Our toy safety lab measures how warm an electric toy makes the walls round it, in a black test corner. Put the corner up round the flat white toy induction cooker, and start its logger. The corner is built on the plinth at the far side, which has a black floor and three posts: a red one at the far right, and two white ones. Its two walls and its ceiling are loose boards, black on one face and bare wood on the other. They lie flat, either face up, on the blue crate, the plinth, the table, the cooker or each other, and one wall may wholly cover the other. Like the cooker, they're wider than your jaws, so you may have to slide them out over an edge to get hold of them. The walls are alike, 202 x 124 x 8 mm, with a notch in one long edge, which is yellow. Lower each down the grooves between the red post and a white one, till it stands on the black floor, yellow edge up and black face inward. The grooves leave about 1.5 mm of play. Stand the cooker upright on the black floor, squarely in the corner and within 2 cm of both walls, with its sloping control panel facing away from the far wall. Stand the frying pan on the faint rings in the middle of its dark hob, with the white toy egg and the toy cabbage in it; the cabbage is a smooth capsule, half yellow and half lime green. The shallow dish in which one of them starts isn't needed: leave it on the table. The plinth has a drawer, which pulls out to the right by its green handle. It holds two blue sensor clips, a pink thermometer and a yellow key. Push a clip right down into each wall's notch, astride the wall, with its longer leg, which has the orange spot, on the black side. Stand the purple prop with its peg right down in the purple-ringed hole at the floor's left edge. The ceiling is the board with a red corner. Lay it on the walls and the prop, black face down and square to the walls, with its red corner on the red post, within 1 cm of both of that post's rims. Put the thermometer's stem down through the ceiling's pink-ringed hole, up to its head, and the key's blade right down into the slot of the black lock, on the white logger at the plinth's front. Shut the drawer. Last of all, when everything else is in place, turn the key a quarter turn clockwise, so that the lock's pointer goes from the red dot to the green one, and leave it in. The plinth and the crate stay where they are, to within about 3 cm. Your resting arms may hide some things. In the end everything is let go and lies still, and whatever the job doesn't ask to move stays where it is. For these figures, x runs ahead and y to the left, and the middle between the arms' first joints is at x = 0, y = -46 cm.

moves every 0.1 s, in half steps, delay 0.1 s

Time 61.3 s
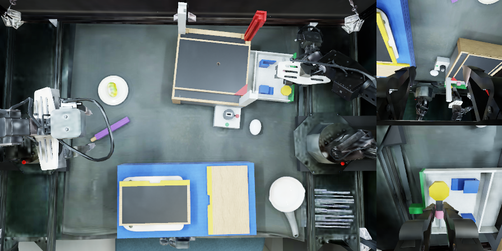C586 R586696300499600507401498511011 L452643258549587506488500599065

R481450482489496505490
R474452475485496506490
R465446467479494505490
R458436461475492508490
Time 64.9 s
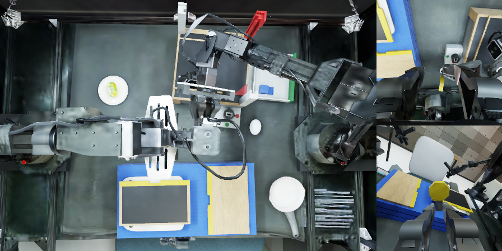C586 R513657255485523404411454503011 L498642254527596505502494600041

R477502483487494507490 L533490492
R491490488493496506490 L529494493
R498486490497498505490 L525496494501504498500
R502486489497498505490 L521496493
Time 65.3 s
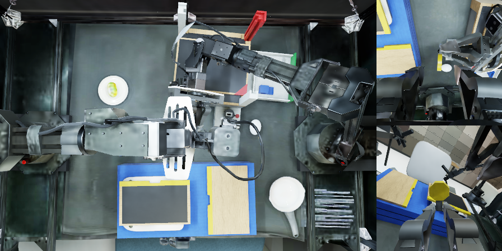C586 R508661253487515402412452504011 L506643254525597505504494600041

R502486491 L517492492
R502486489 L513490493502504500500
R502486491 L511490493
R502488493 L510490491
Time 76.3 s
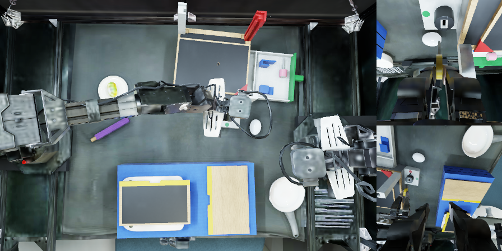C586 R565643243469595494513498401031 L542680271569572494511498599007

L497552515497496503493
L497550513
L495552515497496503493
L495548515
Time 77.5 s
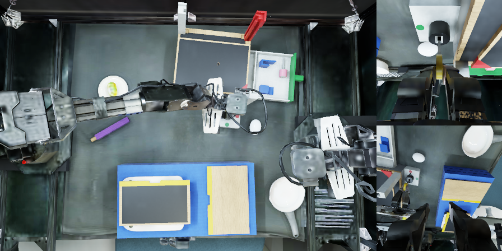C586 R565643243469595494514498401031 L542688274569572493510500599007

hold
hold
hold
L498500499
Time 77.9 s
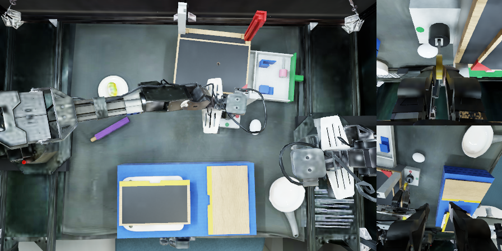C586 R565643243469595494514498401031 L542688274569572493510500600007

L498498499
L498496499
L500494498
L500494498
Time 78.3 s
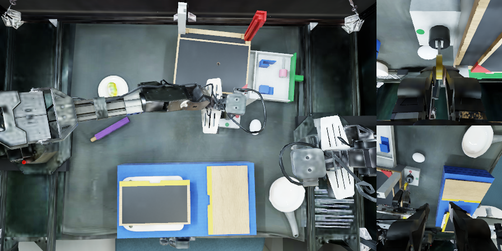C586 R565643243469595494514498401031 L541689274569573493509500600007

L500492498
L500496498
L501498498
L500504498
L500508498
L500512498
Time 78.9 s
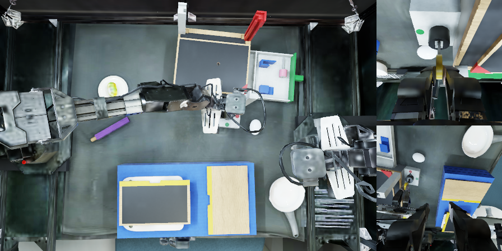C586 R565643243469595494514498401031 L541689274569572494509501600007

L500514498
L500518498
L500522498
L497528497
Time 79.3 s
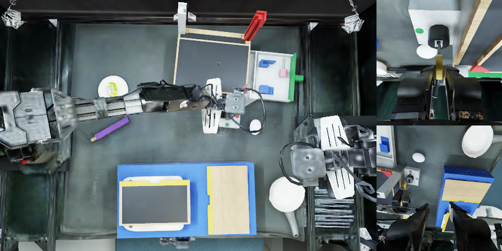C586 R565643243469595494514498401031 L542689274570571494508500600007

L497528497
L495528497
L495526495501504504493
L493526496501504504493
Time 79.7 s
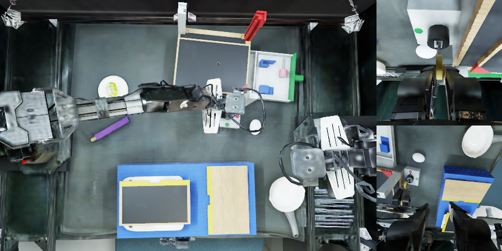C586 R565643243469595494514498401031 L542690274571570494508500600007

L493524496501504506493
L493522498501502506493
L493524496501504506493
L494520499
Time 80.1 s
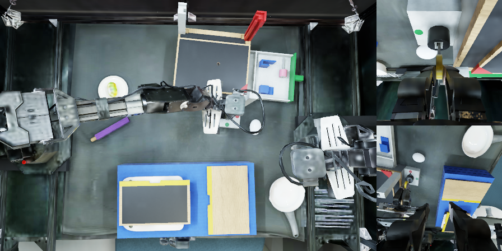C586 R565643243469595494514498401031 L542691274571570494509499600007

L494516499
L494516499
L494514499
L494514499
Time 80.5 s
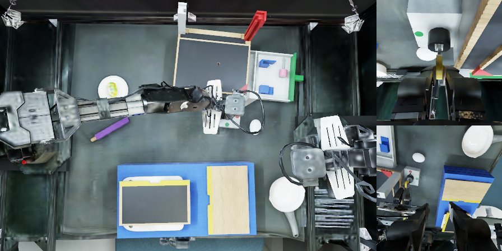C586 R565643243469595494514498401031 L542691274571570494509499600007

L494512499
L494514499
L494512499
L494514499
L494512499
L494512499
L494512499
L494512499
L490508500
L485504499
L487502505
L486502510
L488502503
L491502496
L491502490
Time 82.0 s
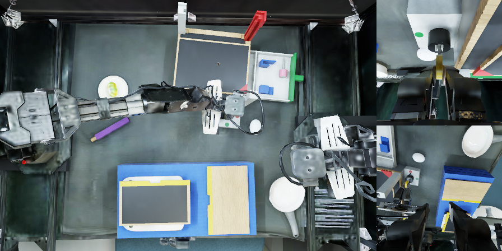C586 R565643243469595494514498401031 L542692274571570494510499599007

L492502492
L493506496
L496508499
L496510501
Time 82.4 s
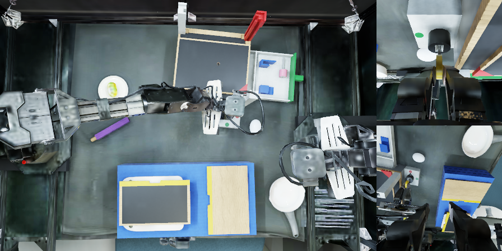C586 R565643243469595494514498401031 L542692274571571494510499600007

L496510501
L496510501
L494510501
L494508501
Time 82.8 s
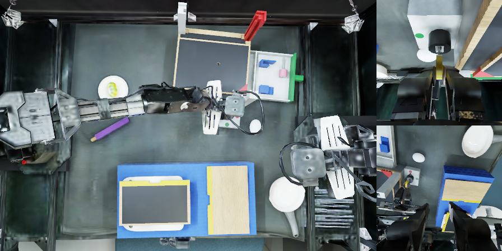C586 R565643243469595494514498401031 L542692273570571494510499600007

L494508501
L494510501
L497506503
L496506501
L496506501
L496508501
L495506503
L495506503
L496508501
L496512501
L498518500
L500522500
L500526500
L500518500
L498512500
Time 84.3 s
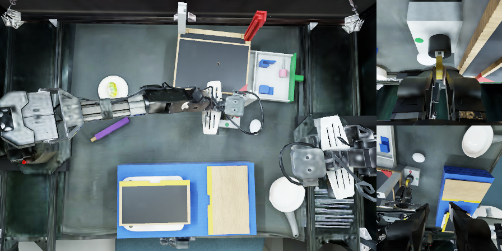C586 R565643243469595494514498401031 L542694273570571493510500600007

L498512500
L500514498
L500512500
L498514500
L500514498
L498514500
L498514500
L498514500
L498514500
L498514500
L498514500
L498514500500500502514
L498514500500500502513
L500510500500500502510
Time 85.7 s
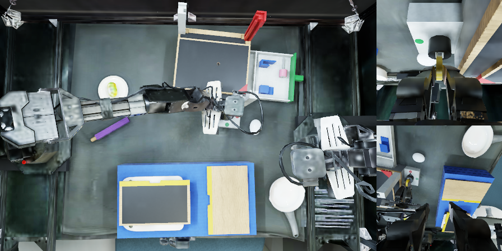C586 R565643243469595494514498401031 L542695273570571493510500599009

L506488501
L506484501
L507484502
L493452504
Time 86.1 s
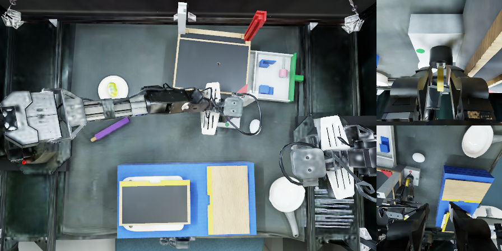C586 R565643243469595494514498401032 L541698273568573493511500599018

L479420505
L473396480506508501500
L472394451512520505500
L470422425515530511500
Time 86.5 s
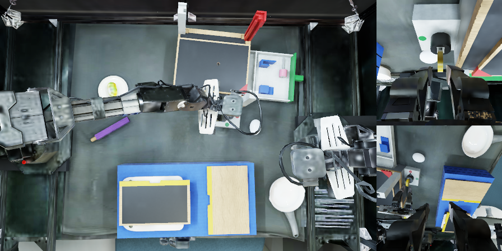C586 R565643243469595494514498401032 L538689273566574493512499599019

L474440408515536513500
L483452422512528507500
L480458427512528507540
L476458424514530507540
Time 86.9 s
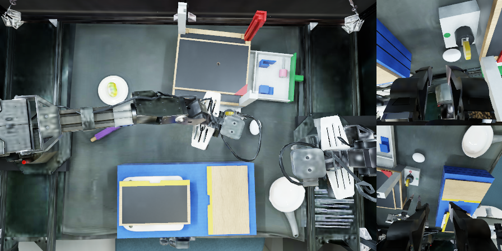C586 R565643243469595494514498401032 L533684261557581488530493595025

L480462435512526505531
L477462427512528505512
L471464423512532507500
L478466433509526504500
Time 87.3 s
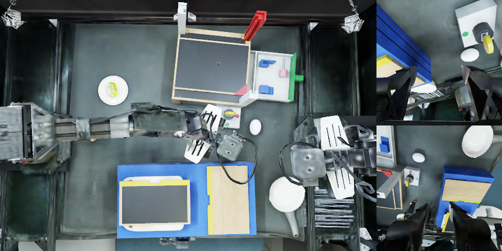C586 R565643243469595494514498401032 L528682252549586486544489589062

L475466428512528505500
L467466423514532507500
L474466434510528506500
L470466427510530506500
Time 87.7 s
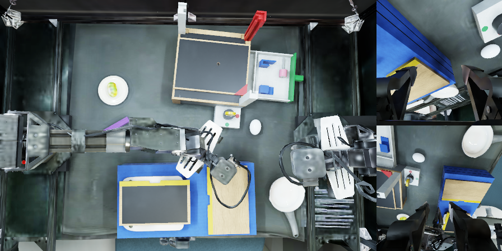C586 R565643243469595494514498401032 L523681241540590485559487580063

L464468426512530507500
L469468438510526506500
L466470428510530506500
L462470427512532507500
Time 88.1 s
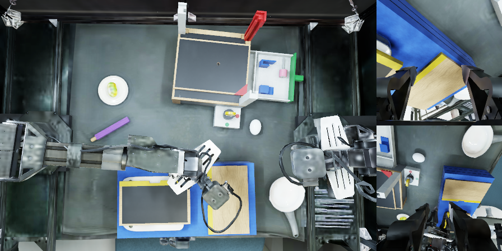C586 R565643243469595494514498401032 L517680231531594485571487569063

L467470438510526506500
L463470431510528506500
L458470428510532506500
L462470437509528504500
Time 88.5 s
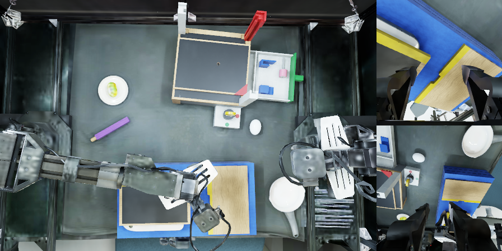C586 R565643243469595494514498401032 L510679222523597487582488556063

L459470432510528506500
L452470429510530508500
L458474438510528506500
L453476433510530506500
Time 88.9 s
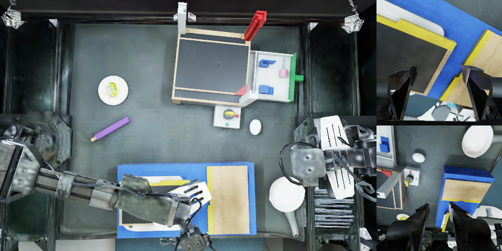C586 R565643243469595494514498401032 L503677212515598490591490541063

L449478432510532508500
L455480439508528508500
L450484436510528508500
L450488438510528508500
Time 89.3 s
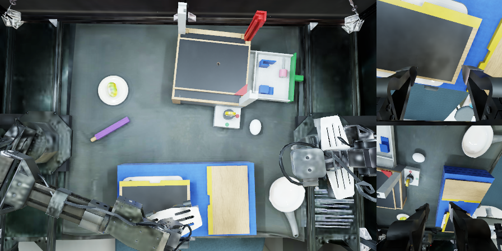C586 R565643243469595494514498401032 L496676203509599494596493527063

L451494442511528510500
L467498456506518507500
L474508467505514505500
L477512475505512505500
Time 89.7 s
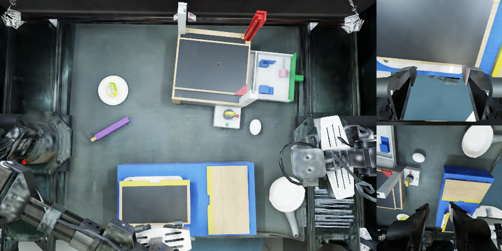C586 R565643243469595494514498401032 L489674195504600498599497513063

L475516473505514505500
L475518471505514505500
L474518475505512505500
L477518481505508505500
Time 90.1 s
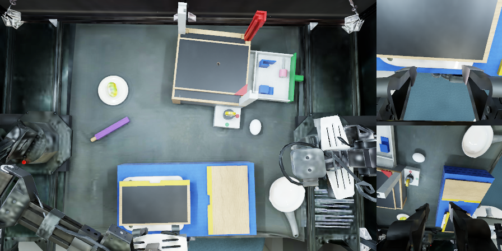C586 R565643243469595494514498401032 L486676191503600500600497507063

L477518483503508505500
L479518482503508505500
L477518483503510505500
L482516484503508505500
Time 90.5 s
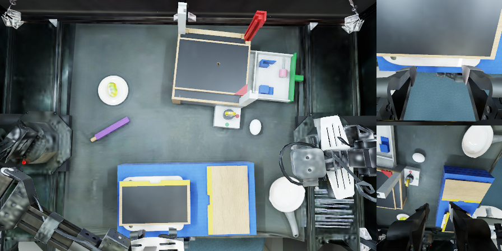C586 R565643243469595494514498401032 L484677190502600502600498504063

L485512489503506505500
L487510491503504503500
L490506492
L489506490
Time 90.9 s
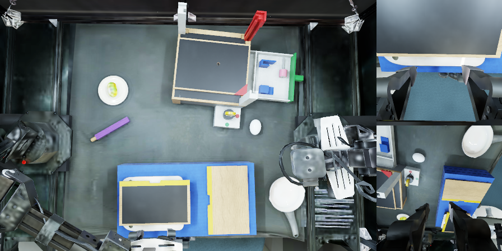C586 R565643243469595494514498401032 L483678189501600503600499503063

L490506492
L490506492
L493504498
L496504499
hold
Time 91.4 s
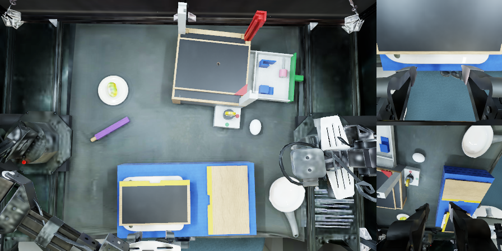C586 R565643243469595494514498401032 L482679188500600503600500501063

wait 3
L500514502
L500526502
L502528501
L504524501
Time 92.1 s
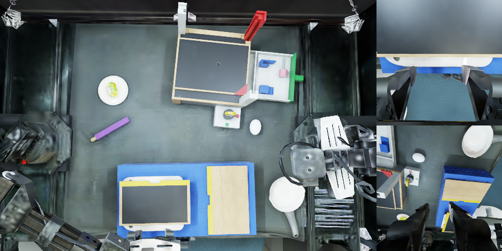C586 R565643243469595494514498401032 L482682188500600503600500501063

L504516499
L502510500
L502504501
hold
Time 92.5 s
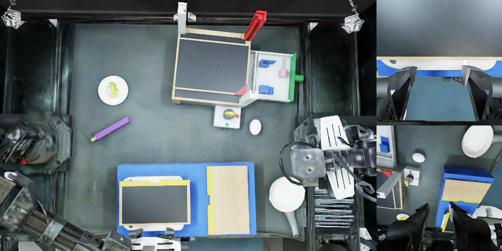C586 R565643243469595494514498401032 L482684188499600503600500501063

L503500512
L502500524
L502498533
L504498542
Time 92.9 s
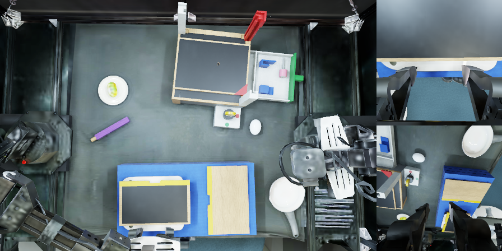C586 R565643243469595494514498401032 L482685189500600503600500500063

L506496550
L506498552
L506498544
L508498543
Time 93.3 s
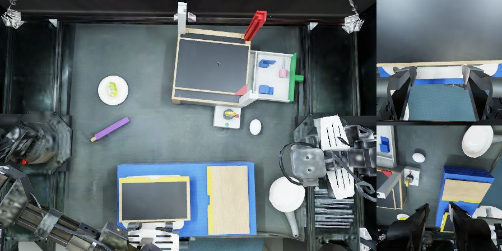C586 R565643243469595494514498401032 L481685193500600502600500499063

L506498544
L507498546502494501500
L509496539502494500500
L509498537
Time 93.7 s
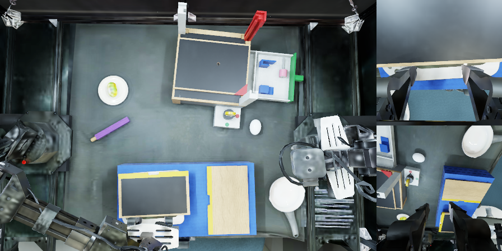C586 R565643243469595494514498401032 L481685196500600502600500498063

L507498537
L508496541
L508498541
L509498537500494500500
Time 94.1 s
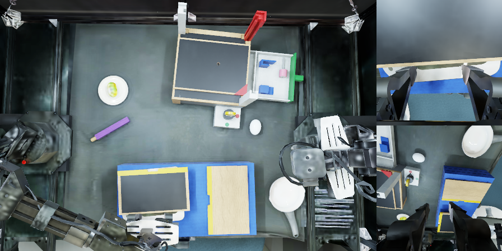C586 R565643243469595494514498401032 L481685198500600503600500498063

L507498531500494500500
L508498527
L506498525502494501500
L508498525
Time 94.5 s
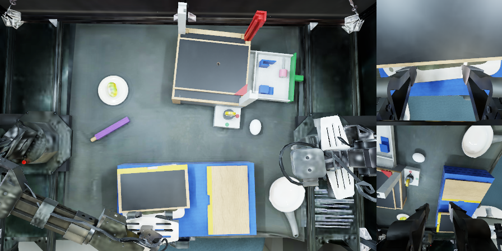C586 R565643243469595494514498401032 L481685199500600502600500498063

L508498523
L507498519
L502500508
hold
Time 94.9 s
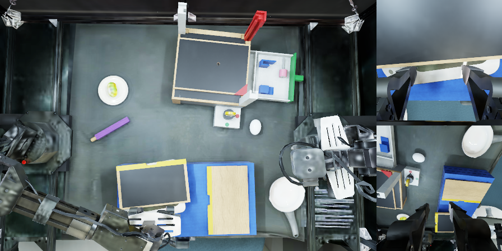C586 R565643243469595494514498401032 L482685202500600503600500501063

hold
hold
R471508499485500499500
R442514499469502499500
R424524508460508497500
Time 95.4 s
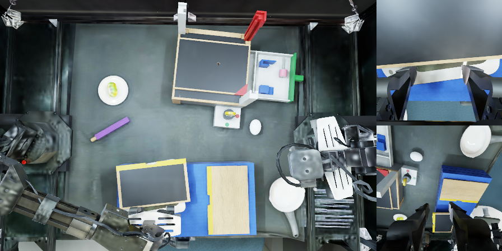C586 R563644242470595489516494401032 L482685203500600503600500501063

R418522509457510500500
R443512503471506501500
R443512501472506503500
R434516501466504502500
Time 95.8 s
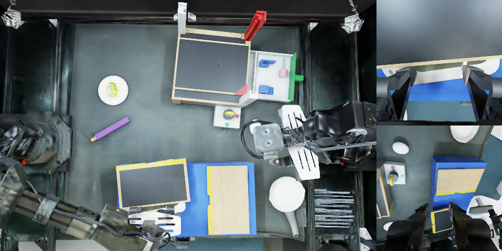C586 R551649243472591471511473404032 L482685203500600503600500501063

R448510506472506503500
R445512509472508503500
R433516506468506504500
R446512507474504502500
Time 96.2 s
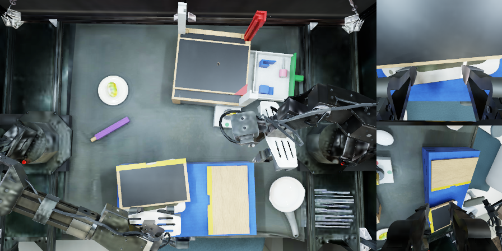C586 R542654243472585456508456410032 L482685203500600503600500501063

R443512512472506503500
R434516508468506504500
R446510507474506504500
R445512509472506503500
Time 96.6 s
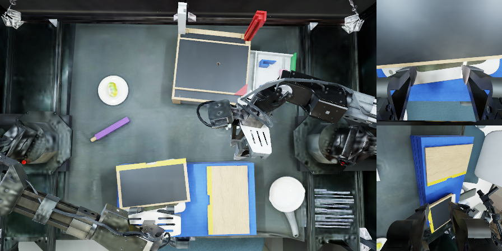C586 R532659244472577443504441419032 L482685203500600503600500501063

R434514510468506504500
R447512511474506504500
R443512512472506505500
R435514511468508504500
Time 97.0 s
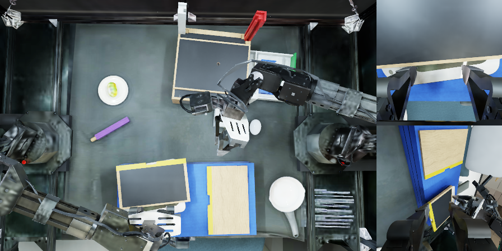C586 R523664245470567432501429430032 L482685203500600503600500501063

R447510509472506505500
R445510511472506505500
R435512511468506505500
R445508511472506505500
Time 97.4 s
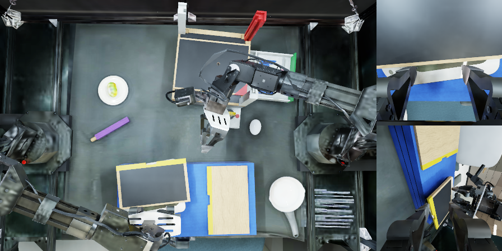C586 R513669246468554422497418444032 L482685203500600503600500501063

R443508512472506505500
R435510513469508507500
R445506511475506506500
R443508512473506507500
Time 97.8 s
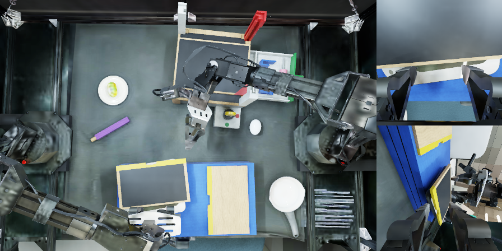C586 R504674247466542416495410457032 L482685203500600503600500501063

R441506510473506507500
R445506509473506507500
R451498503480506509500
R459492500483504508500
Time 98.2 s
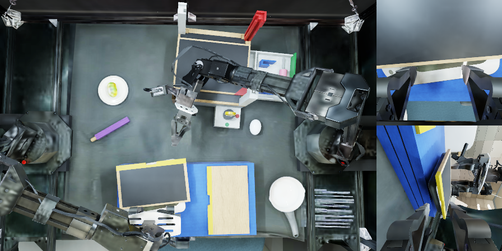C586 R494681248462527411492404474032 L482685203500600503600500501063

R466488494487502507500
R471484490490500509500
R477482491492500508500
R480478494492500508500
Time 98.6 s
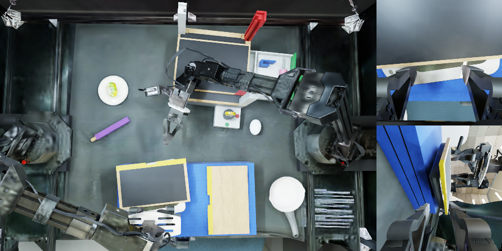C586 R488683248460520411492402482032 L482685203500600503600500501063

R482478494494500508500
R483478496494500508500
R482478494494500508500
R486476493496500507500
